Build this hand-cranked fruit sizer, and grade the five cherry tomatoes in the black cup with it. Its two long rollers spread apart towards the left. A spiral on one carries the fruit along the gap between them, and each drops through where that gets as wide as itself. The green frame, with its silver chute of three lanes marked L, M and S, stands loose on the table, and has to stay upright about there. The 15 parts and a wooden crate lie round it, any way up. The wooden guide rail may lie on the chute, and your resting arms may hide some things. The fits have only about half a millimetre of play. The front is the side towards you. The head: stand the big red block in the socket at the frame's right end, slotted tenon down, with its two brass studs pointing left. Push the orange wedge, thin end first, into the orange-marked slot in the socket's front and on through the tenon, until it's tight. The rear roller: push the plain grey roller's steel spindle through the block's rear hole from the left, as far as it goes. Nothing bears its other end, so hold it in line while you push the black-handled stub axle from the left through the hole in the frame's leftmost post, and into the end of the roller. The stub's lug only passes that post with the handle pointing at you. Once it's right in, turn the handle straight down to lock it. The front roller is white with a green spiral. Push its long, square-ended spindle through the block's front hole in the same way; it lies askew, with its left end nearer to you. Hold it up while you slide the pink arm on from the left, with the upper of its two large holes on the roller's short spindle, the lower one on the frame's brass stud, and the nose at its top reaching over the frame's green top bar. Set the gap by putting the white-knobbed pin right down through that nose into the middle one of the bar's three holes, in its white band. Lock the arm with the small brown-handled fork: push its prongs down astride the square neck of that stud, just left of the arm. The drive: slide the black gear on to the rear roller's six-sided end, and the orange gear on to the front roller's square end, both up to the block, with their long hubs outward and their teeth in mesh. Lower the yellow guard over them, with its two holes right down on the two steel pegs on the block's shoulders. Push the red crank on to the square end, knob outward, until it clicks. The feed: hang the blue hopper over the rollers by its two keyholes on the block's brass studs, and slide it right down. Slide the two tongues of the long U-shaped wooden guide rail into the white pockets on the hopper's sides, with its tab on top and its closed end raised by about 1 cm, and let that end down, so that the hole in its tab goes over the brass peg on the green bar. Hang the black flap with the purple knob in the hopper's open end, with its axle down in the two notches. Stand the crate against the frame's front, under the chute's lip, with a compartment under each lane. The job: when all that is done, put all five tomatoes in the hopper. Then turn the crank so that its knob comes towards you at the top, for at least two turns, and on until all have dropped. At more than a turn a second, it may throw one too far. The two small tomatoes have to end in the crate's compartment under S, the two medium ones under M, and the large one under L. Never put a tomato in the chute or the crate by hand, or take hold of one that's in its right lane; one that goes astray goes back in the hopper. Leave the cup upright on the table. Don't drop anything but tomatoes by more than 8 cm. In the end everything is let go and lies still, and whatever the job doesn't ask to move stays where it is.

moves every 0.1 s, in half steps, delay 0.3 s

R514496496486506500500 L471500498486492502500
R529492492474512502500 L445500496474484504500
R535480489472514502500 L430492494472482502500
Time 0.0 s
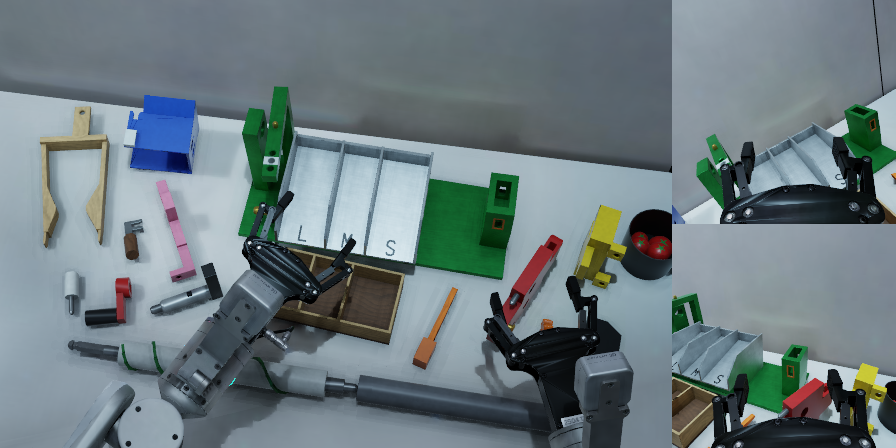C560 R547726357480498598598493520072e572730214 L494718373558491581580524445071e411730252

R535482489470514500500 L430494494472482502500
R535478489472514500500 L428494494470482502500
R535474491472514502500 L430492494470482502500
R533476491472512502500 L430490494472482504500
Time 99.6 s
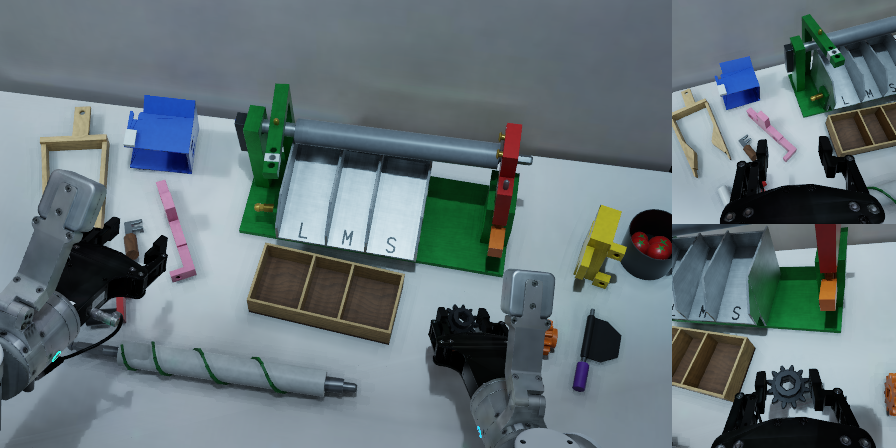C560 R533745359485554583598520504039e585720239 L449716367534550580592500461047e368669261

R529454504493516533490
R530460512493516533490e478514501
R527466518493516533490
R529482530493518535490
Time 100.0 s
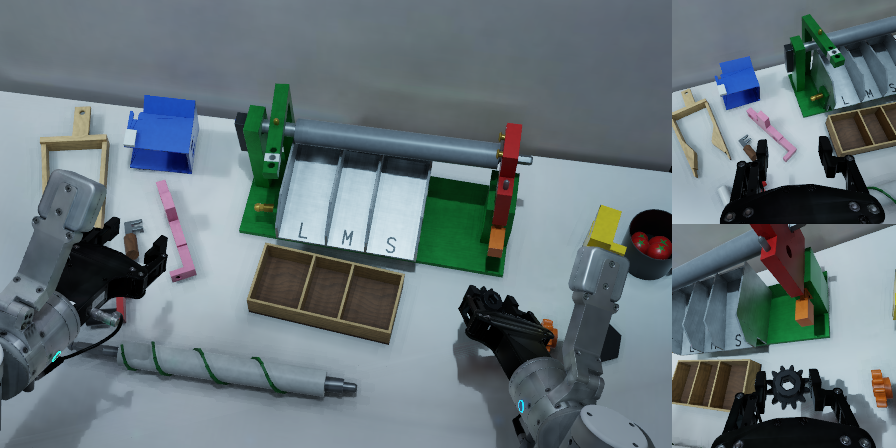C560 R539736360482555582590543491039e584721238 L449716367534550580592500461047e368669261

R529490542493516535490
R527496548493516533490
R528494550493518533490
R526496551493516535490
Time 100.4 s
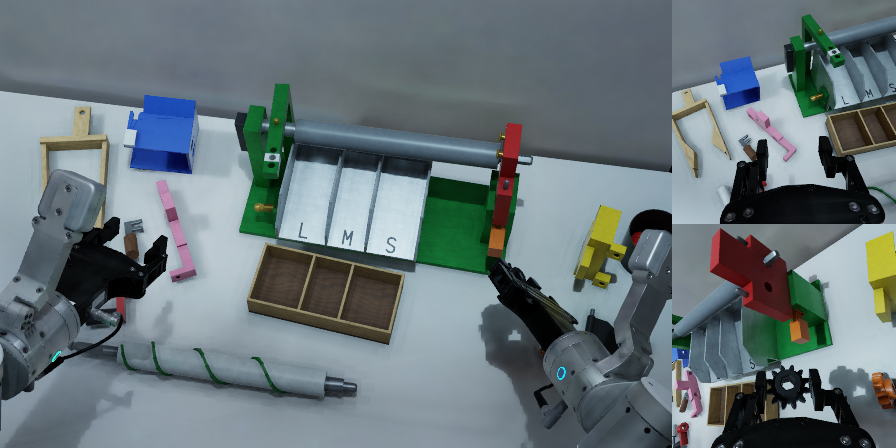C560 R544731365478554581575563479038e579723240 L449716367534550580592500461047e368669261

R528498550493516533490
R528498550493518533490
R526496551493516535490
R526498551493516535490
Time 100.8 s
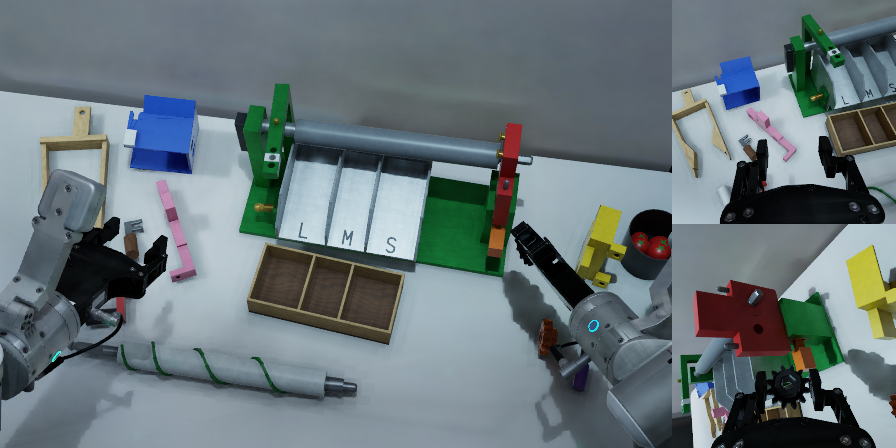C560 R550731375474552581555577468038e575722247 L449716367534550580592500461047e368669261

R526496551493516535490
R523496549493516533490
R523496545494514529490
R513496530495510521490
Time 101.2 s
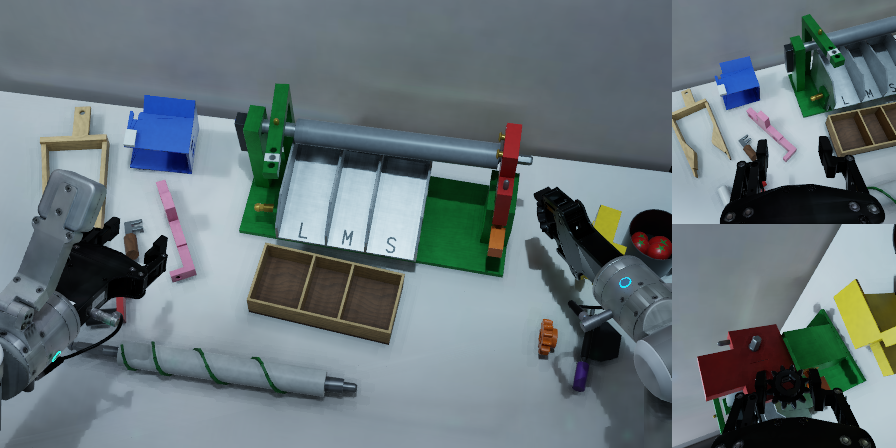C560 R555731386470549581526586457038e570719255 L449716367534550580592500461047e368669261

R508498525497508519490
R506498525496508517490
R506498523496508515490
R503496518498504512490
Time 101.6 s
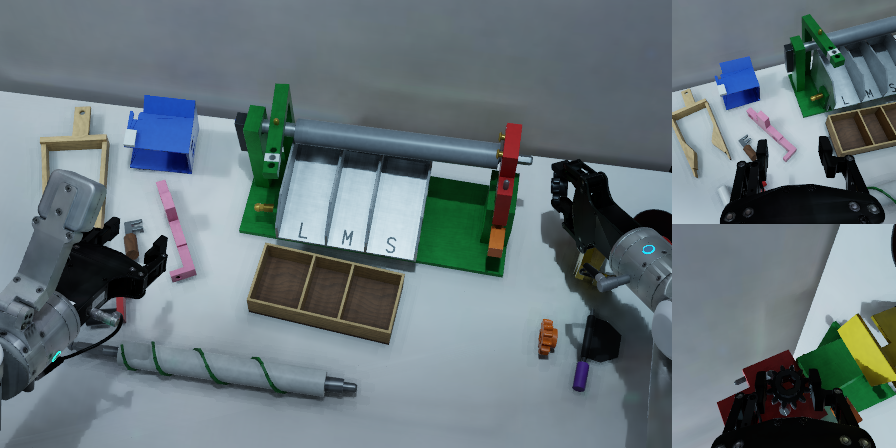C560 R559730392468548582510588453038e568716261 L449716367534550580592500461047e368669261

R496498513499502508490
R489500510
R483500509499502504490
R483502509
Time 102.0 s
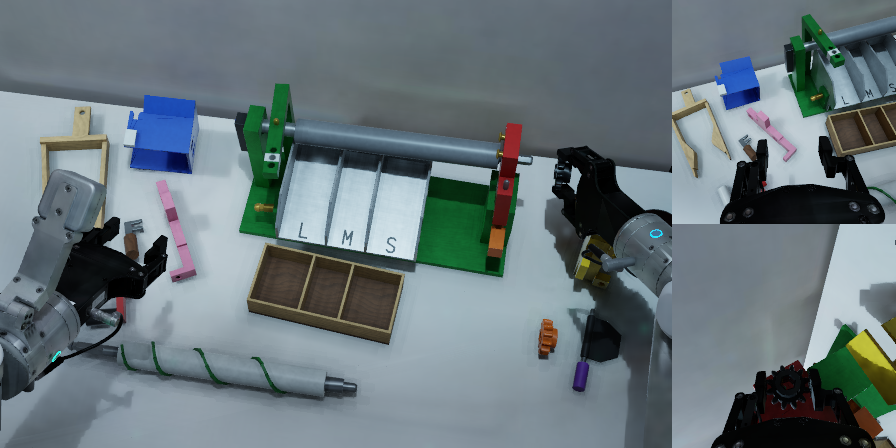C560 R560730396468546582499587451038e566713265 L449716367534550580592500461047e368669261

R485500508499500504490
R491500505
R496498503
hold
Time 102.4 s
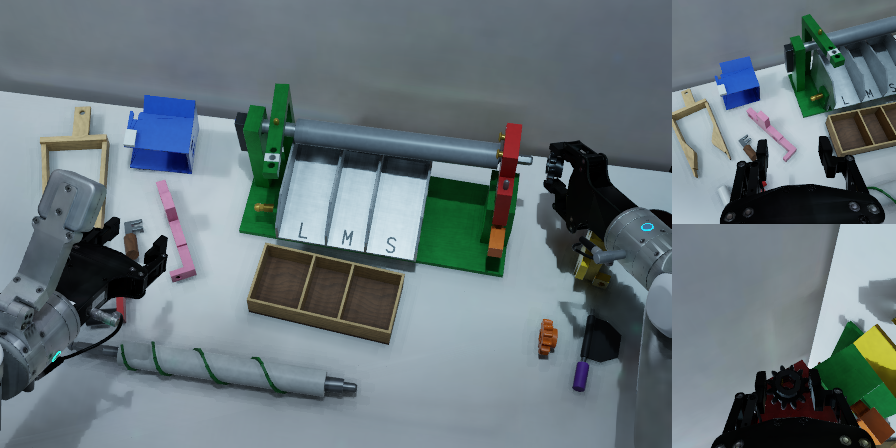C560 R558731398467546582496587450038e565712266 L449716367534550580592500461047e368669261

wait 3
R494500501502498502490
R492498501505494503490
R490500499
R492502501
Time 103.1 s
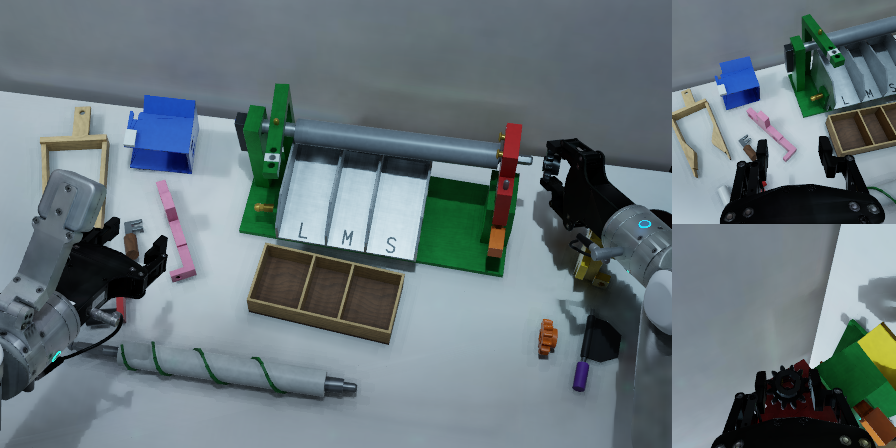C560 R557730399467546583496587450038e565712267 L449716367534550580592500461047e368669261

R494502501
R488502502
R486502502
R488502502
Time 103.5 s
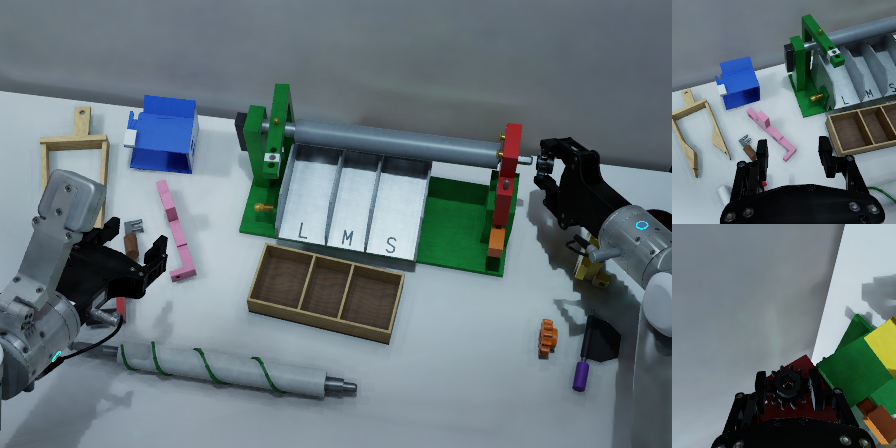C560 R555730399464544582495587452038e565712267 L449716367534550580592500461047e368669261

R494502501e510498499
R496502501e510498499
hold
hold
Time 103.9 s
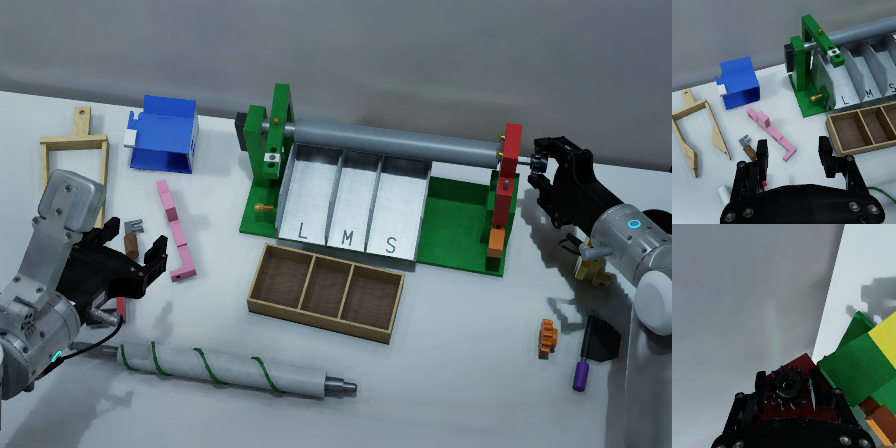C560 R554730399464544583495587452038e564712267 L449716367534550580592500461047e368669261

hold
R494500501
R490500501
R486500502
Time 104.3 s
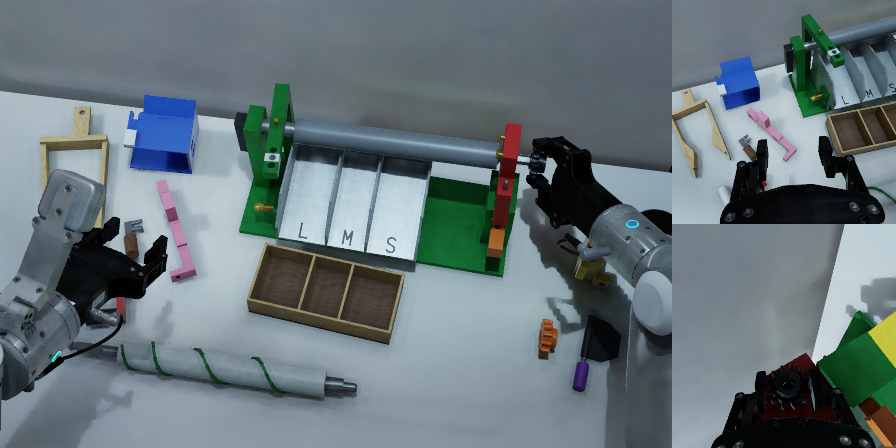C560 R553730399464544583495587452038e565712267 L449716367534550580592500461047e368669261

R484500502502498500490
R480500503
R478502503
R478502501
R480500499
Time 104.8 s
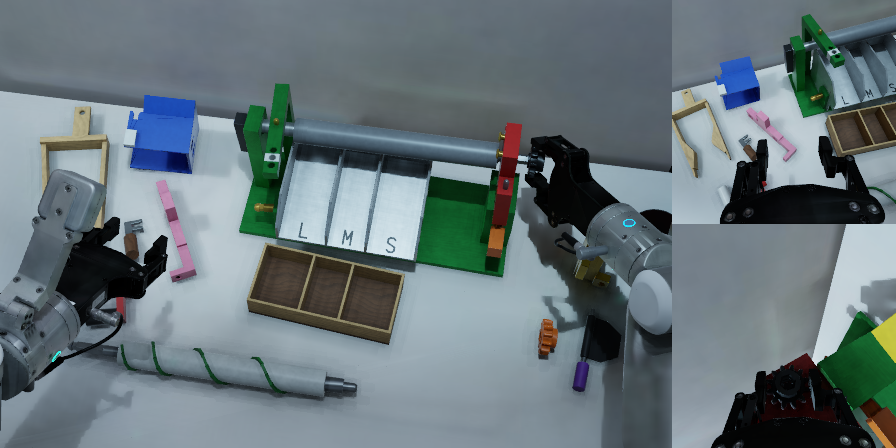C560 R553730400465544583496588452038e565712267 L449716367534550580592500461047e368669261

R480500499
R480500499
R480500499
R480500499
R480500499
R480500499
R480500499
R480500499
R480500499
R480500499
R480500499
R483500496503494504490
R487500494503492504490
R489500494491494505490
R489502496477498506490
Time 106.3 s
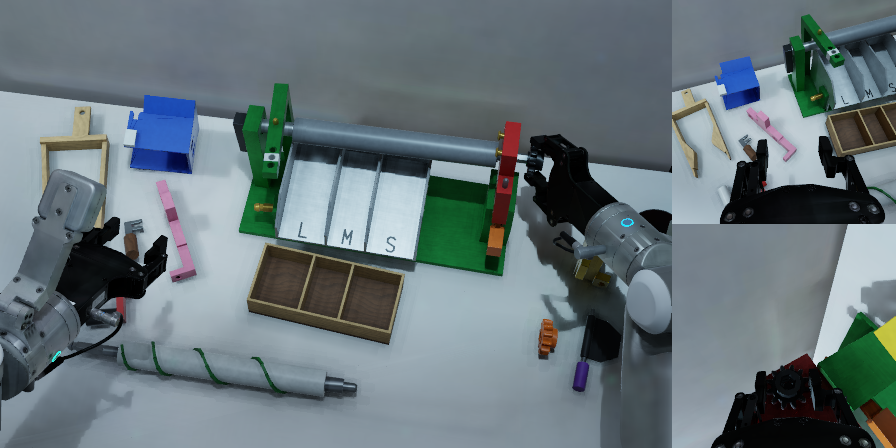C560 R553730400465543583496588453038e564711268 L449716367534550580592500461047e368669261

R492502499476500504490
R494502501480500503490
R496502503504500499490
R497500507526498496490
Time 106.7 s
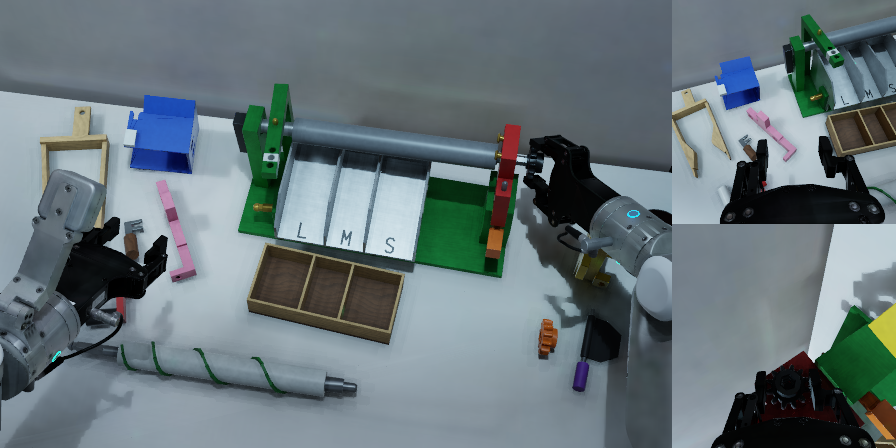C560 R553730399463550578494583445038e565709269 L449716367534550580592500461047e368669261

R498502502530498496490
R502500500523500494490e516524471
R502500498521500495490e517518475
R502498498522500497490
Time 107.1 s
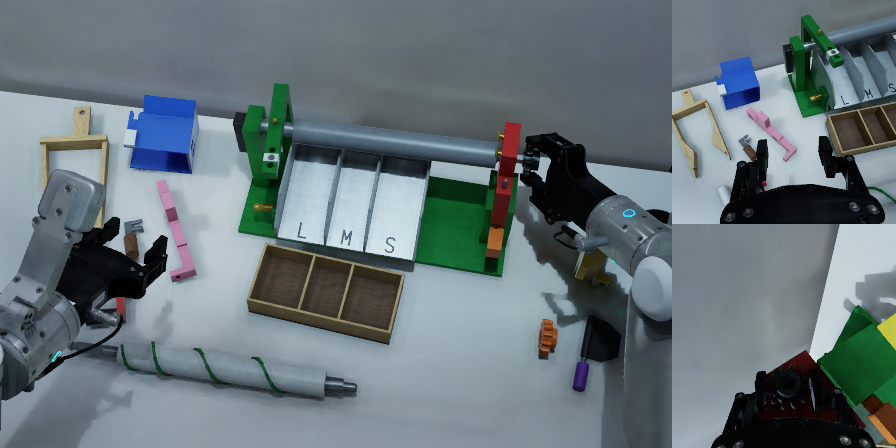C560 R552730400463545581496586450038e565710269 L449716367534550580592500461047e368669261

R502498498522500497490
R499498496522498497490
R497500496508498499490
R497502496494500501490
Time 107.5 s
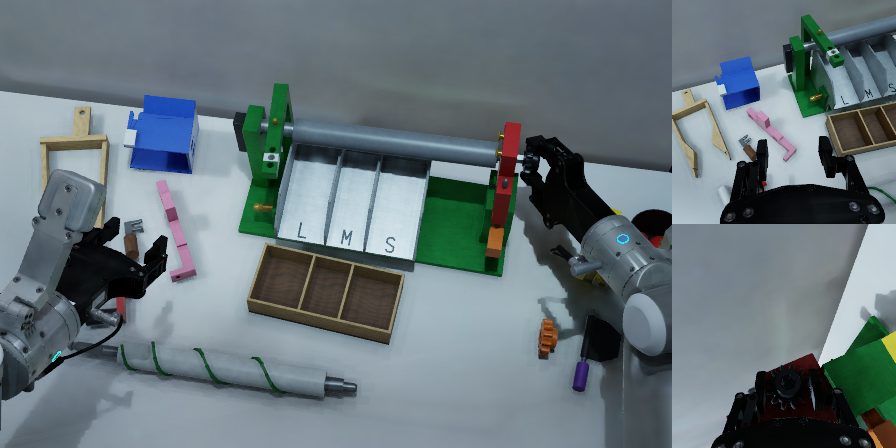C560 R552730400464531588499594466038e567714264 L449716367534550580592500461047e368669261

R498502498478502503490
R496504499466502505490
R496502501468500505490
R496502503477500506490
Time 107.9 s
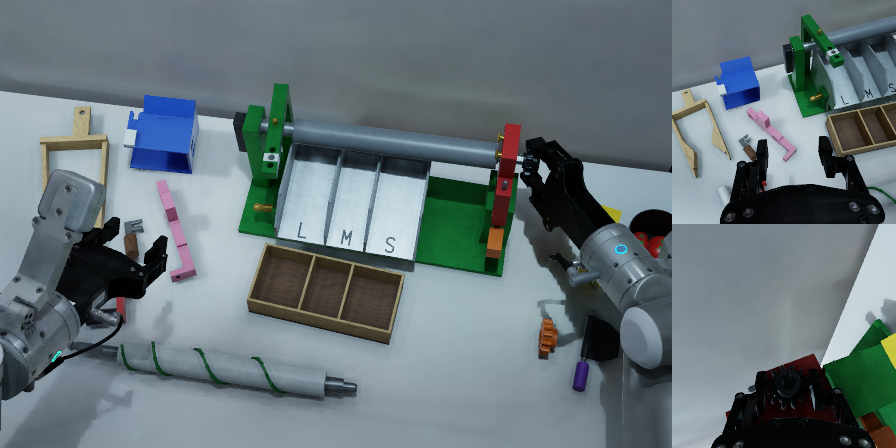C560 R552730400464533587498593464038e567714264 L449716367534550580592500461047e368669261

R496504503479502505490
R498504502479502505490
R500500502478502503490
R500500502478502503490
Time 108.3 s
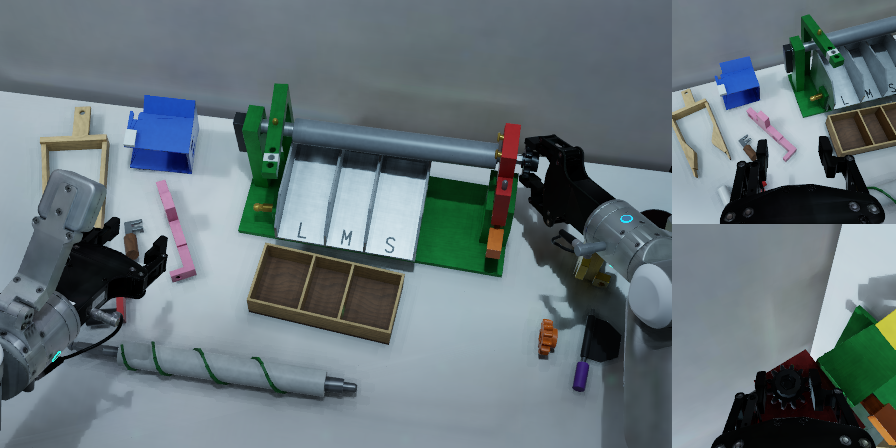C560 R551731400463547580495585448038e566710269 L449716367534550580592500461047e368669261

R500498502502500500490
R500498500526498496490
R502500498530498496490
R501502496524500496490
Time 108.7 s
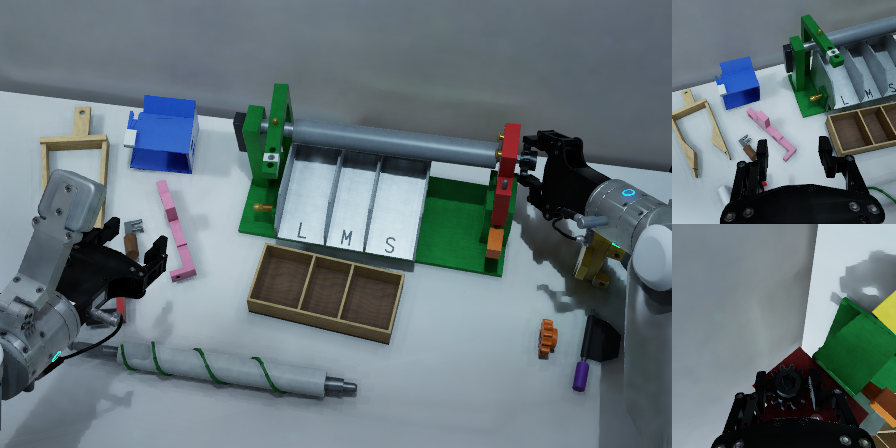C560 R551731400462556574493578438038e565705273 L449716367534550580592500461047e368669261

R502502498512500498490
hold
hold
hold
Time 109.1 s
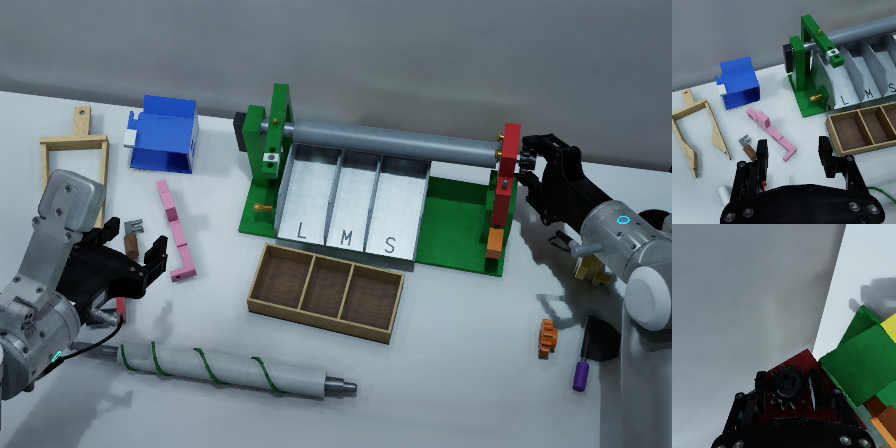C560 R551730400463543582496588452038e566711268 L449716367534550580592500461047e368669261

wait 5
R496500501500502498490
R490500501
R488500500
R492500499
hold
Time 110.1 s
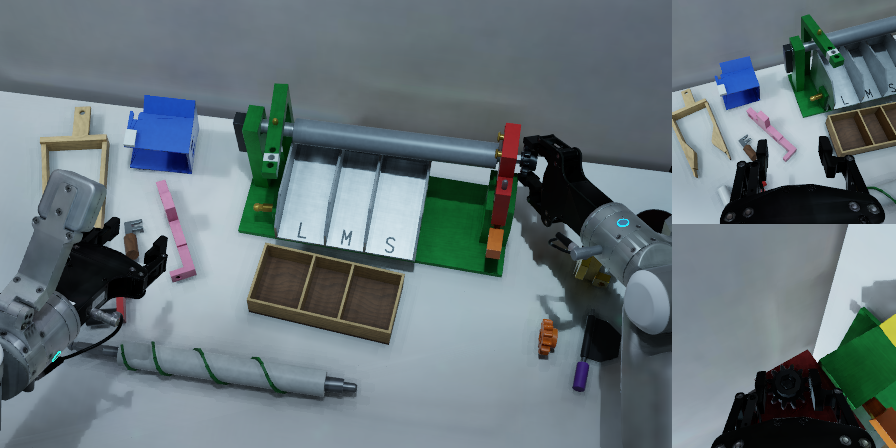C560 R551730400464543583497588453038e566711267 L449716367534550580592500461047e368669261

hold
hold
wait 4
R500500500500502500514 L507510493498512512495
R500500500500500500509 L514522486493522523495
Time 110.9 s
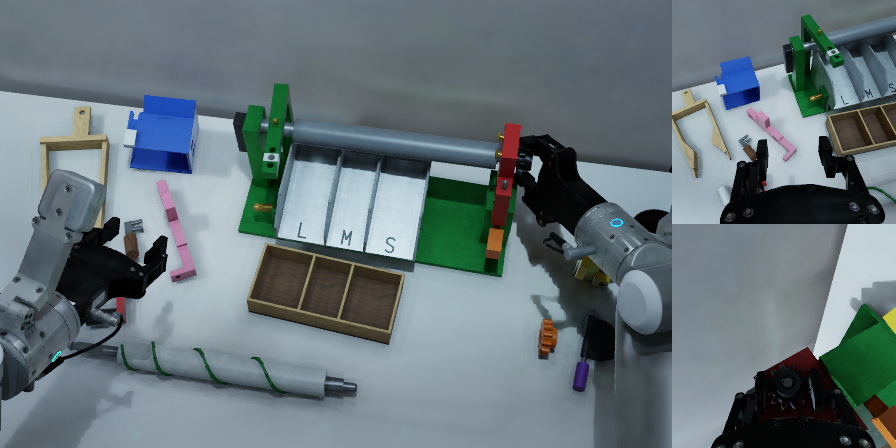C560 R550730400464543583496588453038e565712267 L449716367534550580592500461047e368669262

R506494487500500500507 L516524485494524525500
R515488476 L518522485494526525500
R521484465 L518524483492526526500
R524484460 L518522483494524525500
R517492475 L518522483494524527500
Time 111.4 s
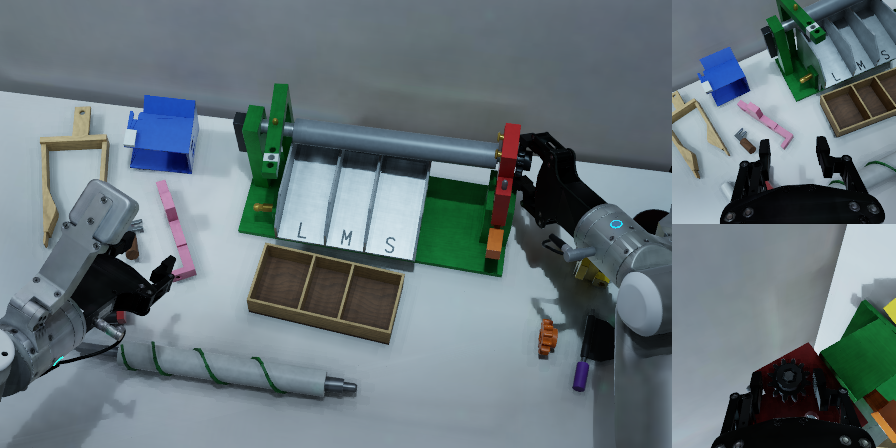C560 R550729398464543583497588453046e565713266 L451721364537558572584511447042e368669263

R509500493 L518524483494526527500
R504502499 L520522485494526525500
R504502499 L518524485492526526500
R504502499 L518522485492526526500
